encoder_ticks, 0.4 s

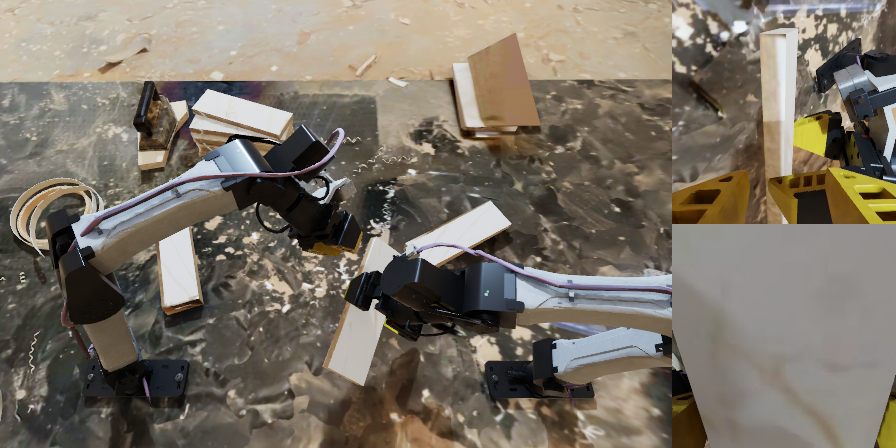R joints 78 75 56 -32 6 95, 91 -60 168, 23 59 -78, -26 -73 -63, 79. L joints -56 107 106 -61 33 -45, 171 -16 243, -23 -63 -74, -25 -70 67, 40. Camera -155 -11 859, 52 1 -85, 1 -100 -1
2933,2900,2684,1680,2115,3134,79,1410,3265,3255,1349,2421,1536,40

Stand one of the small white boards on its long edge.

2943,2875,2690,1728,2118,3141,66,1410,3265,3255,1349,2421,1536,40
